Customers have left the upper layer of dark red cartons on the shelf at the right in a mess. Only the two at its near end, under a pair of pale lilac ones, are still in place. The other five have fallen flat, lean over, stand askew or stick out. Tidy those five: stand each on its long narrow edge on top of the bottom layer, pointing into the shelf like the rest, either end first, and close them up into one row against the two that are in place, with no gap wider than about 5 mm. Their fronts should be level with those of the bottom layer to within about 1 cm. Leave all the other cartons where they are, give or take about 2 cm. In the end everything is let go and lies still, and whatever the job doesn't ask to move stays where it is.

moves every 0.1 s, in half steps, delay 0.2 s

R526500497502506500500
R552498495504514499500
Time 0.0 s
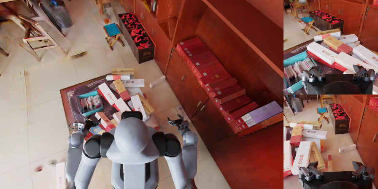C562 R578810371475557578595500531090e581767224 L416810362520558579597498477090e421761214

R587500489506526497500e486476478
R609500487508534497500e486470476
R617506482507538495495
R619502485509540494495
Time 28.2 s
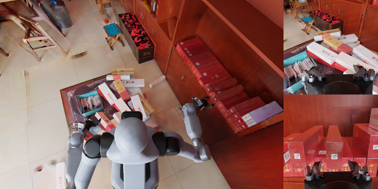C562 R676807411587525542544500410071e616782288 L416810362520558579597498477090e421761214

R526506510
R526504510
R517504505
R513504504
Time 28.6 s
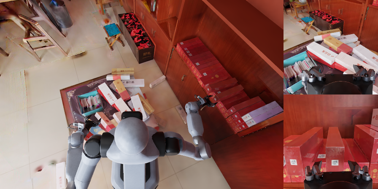C562 R682807413587525542543500410071e617781291 L416810362520558579597498477090e421761214

R511504504
R509504503
R502504502498500500461
R500504500498500500461
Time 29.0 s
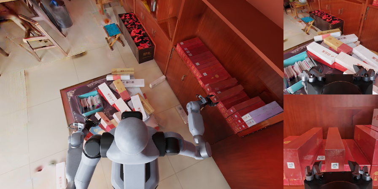C562 R684806414587525542543500410071e617781292 L416810362520558579597498477090e421761214

R500504498498500500472
R500504498498500500486
R500504498500500500486
R500504498500500500486
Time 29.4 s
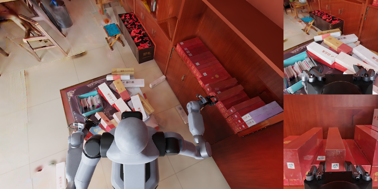C562 R685806415587525542543500410047e617780292 L416810362520558579597498477090e421761214

R500494498
R500482498
R500484500
R502488502e494506501
R502490502
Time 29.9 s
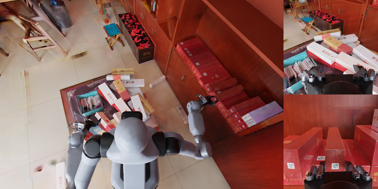C562 R684806414587526542544499410047e618780292 L416810362520558579597498477090e421761214

R500492502
R500490502
R500490502
R502492502
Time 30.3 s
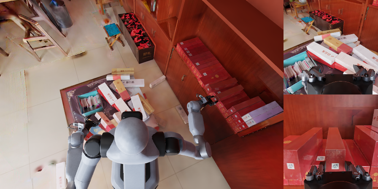C562 R684806414587526542544499410047e617781292 L416810362520558579597498477090e421761214

R502494502
R500496502
hold
hold
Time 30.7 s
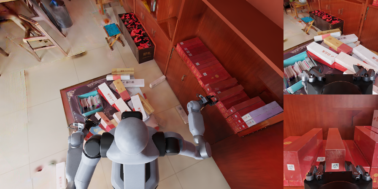C562 R685805414587526542543499410047e617781292 L416810362520558579597498477090e421761214

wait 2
R528500487500504500490
R554500474500506500490
R558500470500508500490
R558504470500508498490
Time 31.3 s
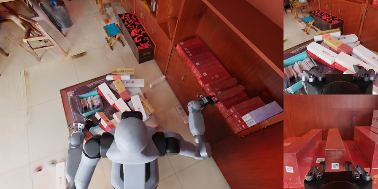C562 R688804413588525541543500410047e617780292 L416810362520558579597498477090e421761214

R562506471500506498490
R558504470498506498490
R548504471498506498490
R538506475
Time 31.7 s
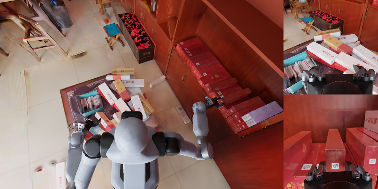C562 R699804408590524537538500408047e619778290 L416810362520558579597498477090e421761214

R534506476498504498490
R529504481e498502498
R520504486e496504499
R513506483498502498490
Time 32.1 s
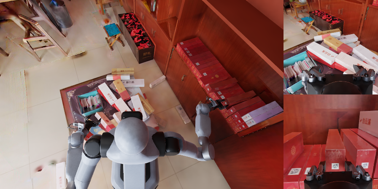C562 R707805404591523535536499407047e620777289 L416810362520558579597498477090e421761214

R509506484495502497490
R507506484
R507504484495502497490
R507504484
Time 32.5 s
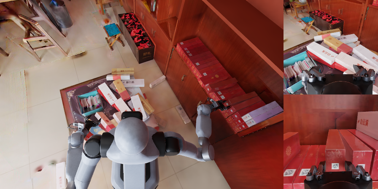C562 R709805402591523534535498406047e620777288 L416810362520558579597498477090e421761214

R506504487
R506506489500502498490
R504510489503502504490
R505514491504500510490
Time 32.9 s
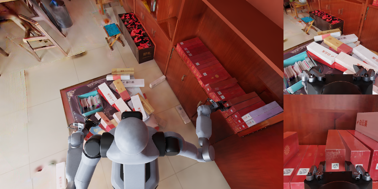C562 R709805401592521534535496407047e620777287 L416810362520558579597498477090e421761214

R503514491501500508514
R501512492498502502506
R499510494
R497512496
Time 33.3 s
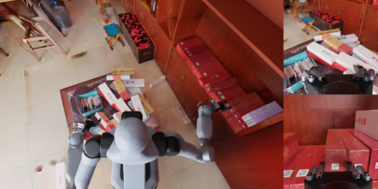C562 R710805400591523534535500406051e620777286 L416810362520558579597498477090e421761214

R497514496
R497512496
R500506498
hold
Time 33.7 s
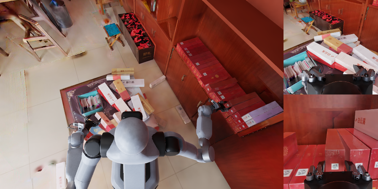C562 R710806400591523534535500406053e620777287 L416810362520558579597498477090e421761214

hold
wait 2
R480500491500500500504
R462500482
R447500489500498502507
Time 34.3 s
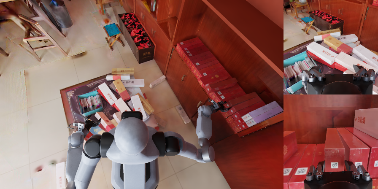C562 R710806399591524533534499406053e620778286 L416810362520558579597498477090e421761214

R441496498502498500506
R425494534502498500506
R408502565
R399496583502498502505e461544570
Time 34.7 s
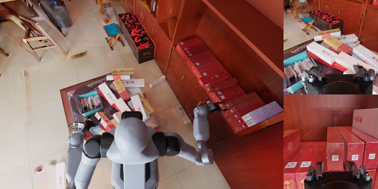C562 R699807397591524533534499406060e617780284 L416810362520558579597498477090e421761214

R399496583e452546573
R401498584502498502506
R407498583
R418500589500500502505
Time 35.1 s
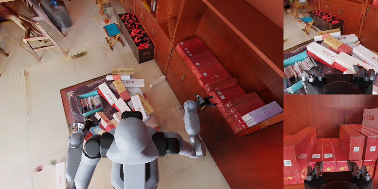C562 R679807412591525533534499406065e609788297 L416810362520558579597498477090e421761214

R426500598e429526602
R459496580e439518582
R486504557
R504500524
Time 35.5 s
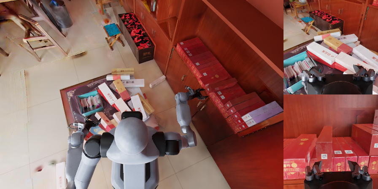C562 R663807430591525533535500406070e599793314 L416810362520558579597498477090e421761214

R499500508
hold
hold
hold
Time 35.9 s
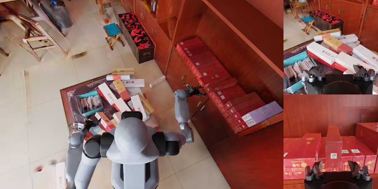C562 R663807435591526533534500406070e596793320 L416810362520558579597498477090e421761214

R520500509
R537500516
R534496510
R530496507
R530498509
R532496509
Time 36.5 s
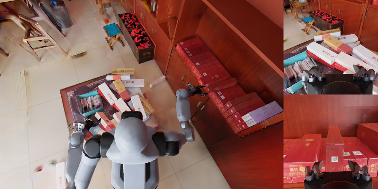C562 R668807438591526534535500406070e597791322 L416810362520558579597498477090e421761214

R525496506e496496513
R519498503e495498509
R515500503
R511498502
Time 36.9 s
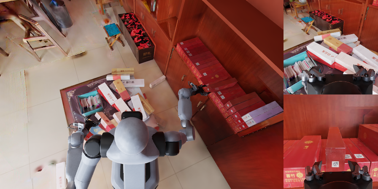C562 R672807439591525534535500406070e597790324 L416810362520558579597498477090e421761214

R506496499500502500461
R504498499500502500461
R504498499500500500472
R502498500500500500486
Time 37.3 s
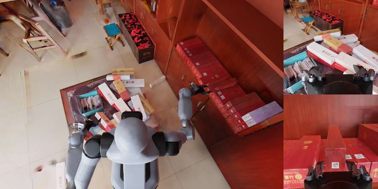C562 R674807440591526533534500406053e597790324 L416810362520558579597498477090e421761214

R502498500500500500486
R502498500500500500486
R502488500
R502476500
R500480500
R502486500
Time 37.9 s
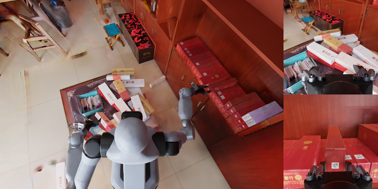C562 R674807440591526533534499406046e597790325 L416810362520558579597498477090e421761214

R502492500
R502492500
R502492500
R502492500
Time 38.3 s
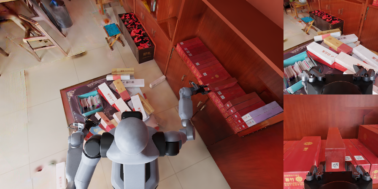C562 R674805440591526533534500406047e598790324 L416810362520558579597498477090e421761214

R502494500
R504494499
R502494500
hold
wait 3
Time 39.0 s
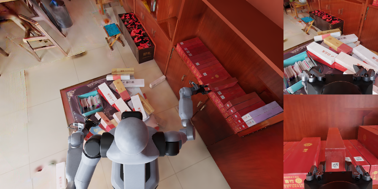C562 R674804440591526533534500406047e598789324 L416810362520558579597498477090e421761214

R523500482
R546500463
R558502451
R555502454500500498490
R553504454
R553504454
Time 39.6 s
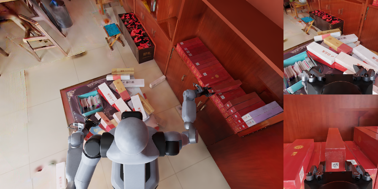C562 R683804433591525533534500406047e602789318 L416810362520558579597498477090e421761214

R553502454
R555502454502498498490
R553504454
R531506470e502502477
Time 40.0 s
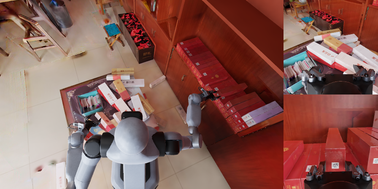C562 R694804424591524534535500406047e607788310 L416810362520558579597498477090e421761214

R522502478e499504484
R522506476498500498490
R525506471
R520504476
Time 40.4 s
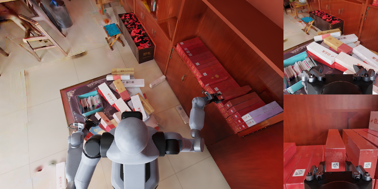C562 R700805418591523534535499406047e609787304 L416810362520558579597498477090e421761214

R512504486
R506504489498500498490
R506504487
R507504484497500496490
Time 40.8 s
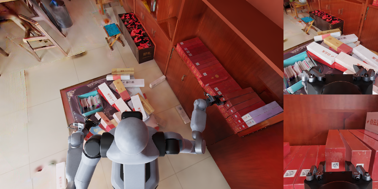C562 R704805414592522533535498406047e611786301 L416810362520558579597498477090e421761214

R508502486
R507502484
R508504486
R506506489
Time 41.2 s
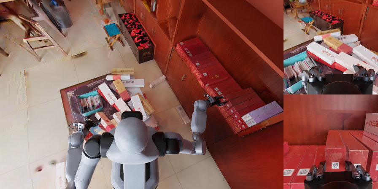C562 R704805412592521534535496407047e611786299 L416810362520558579597498477090e421761214

R506510491503502504490
R505512491506502509490
R505512491503500508514
R503514491499500504506
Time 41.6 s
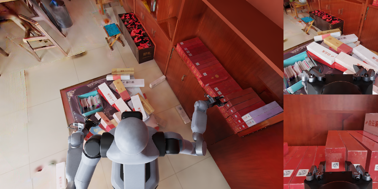C562 R705805412591521534535498406047e612786298 L416810362520558579597498477090e421761214

R501514494
R499512496
R499510496
R499510496
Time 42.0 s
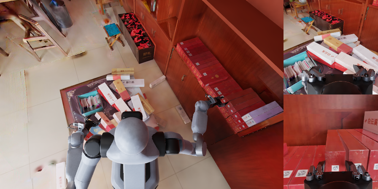C562 R705805411591523534535500406053e612786298 L416810362520558579597498477090e421761214

R500508498
R500506498
R500506498
R500504498
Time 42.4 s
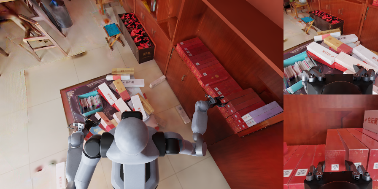C562 R705806411591523534535500406052e611786297 L416810362520558579597498477090e421761214

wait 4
R483502493500500500504
R465502484
R449500487504500501508
R446496493506498501506
R436498529524496508505
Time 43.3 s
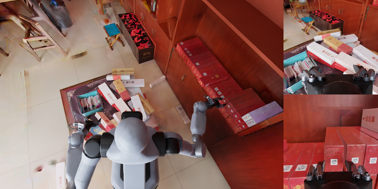C562 R701807408591524533535500406056e610788295 L416810362520558579597498477090e421761214

R431500561540496517500
R433502571546494520500
R440496565546496520500
R445502556544496521500e438536527
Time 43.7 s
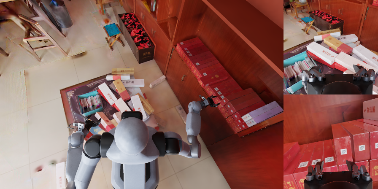C562 R688808414588524540535521409061e603793295 L416810362520558579597498477090e421761214

R447496558546496520500e436534528
R449502554547496522505
R449500556546496520505
R450502553546498520505
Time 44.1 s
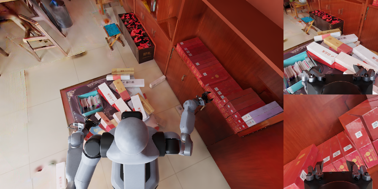C562 R676809426583523551532555423062e591800301 L416810362520558579597498477090e421761214

R449502556546496520500
R450502553544496521500
R452504553544498521500
R453502557546498520500
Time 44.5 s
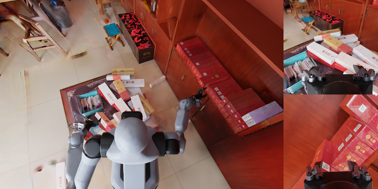C562 R665810438578516560524582447067e579804306 L416810362520558579597498477090e421761214

R453504557544496521500e461500541
R459502558544498521505e468494546
R460500564544498521505
R469502552531498515500
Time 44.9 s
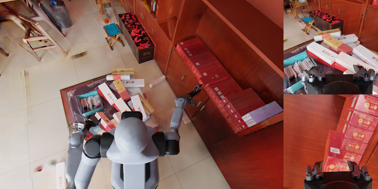C562 R656811449575506566510597479068e569805314 L416810362520558579597498477090e421761214

R484502533520498509500
R497498515511500504500e506494513
R501498506e513498502
R501492504
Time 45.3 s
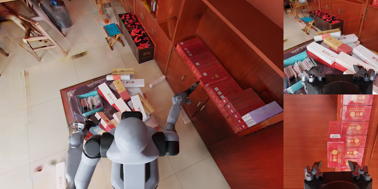C562 R650812458574500568501600499071e564803322 L416810362520558579597498477090e421761214

R500494500
R500492500
R500492500
R500494500
R502496500
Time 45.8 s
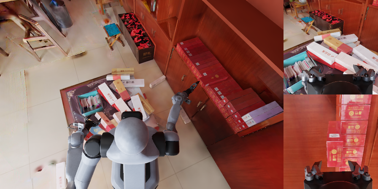C562 R650812459574500568500600500071e565803322 L416810362520558579597498477090e421761214

hold
hold
hold
hold
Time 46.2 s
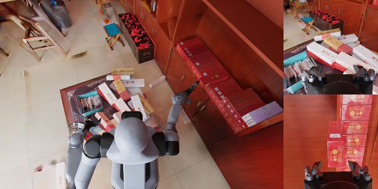C562 R650811459574499568501600500071e566803323 L416810362520558579597498477090e421761214

R520500509
R538502518
R533500513
R526502510e528490511
R524506512e530488511
R529500513
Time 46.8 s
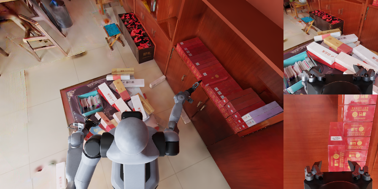C562 R655811461574499568501600501071e569801326 L416810362520558579597498477090e421761214

R517502513
R514502508
R513500506
R509500505
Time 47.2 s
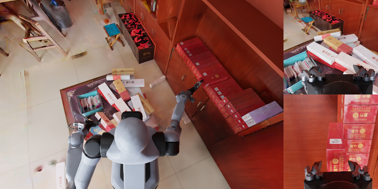C562 R660811463574499568501600500071e573799328 L416810362520558579597498477090e421761214

R505500503500500500461
R500502502500500502461e510498498
R500500500500500502471
R500498500500498498486
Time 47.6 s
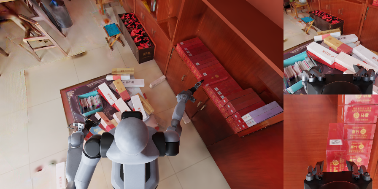C562 R661811464574499568501600500053e574798329 L416810362520558579597498477090e421761214

R500500502500500500487
R500498502500500500487
R500486500
R500478500
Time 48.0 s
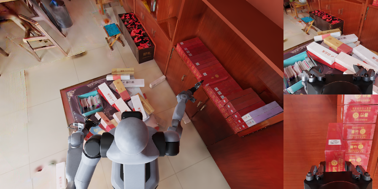C562 R661811464573499568501600500046e575798328 L416810362520558579597498477090e421761214

R500480500
R502486502
R502492502
R500492502
